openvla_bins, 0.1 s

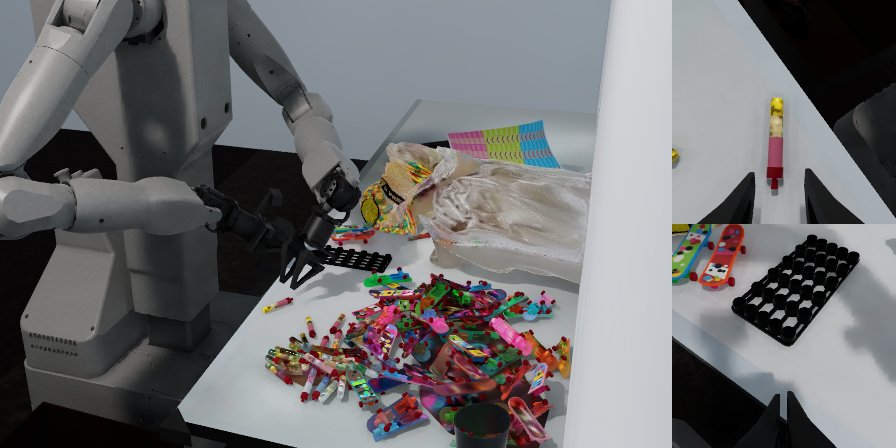R -112 52 1965, 78 43 44, 28 39 -88, 5. L -95 117 1812, -50 87 -6, -64 -32 70, 30. Camera 903, 0 -91 -41

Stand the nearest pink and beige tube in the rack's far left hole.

128 128 128 128 128 128 11 128 130 128 128 128 128 87
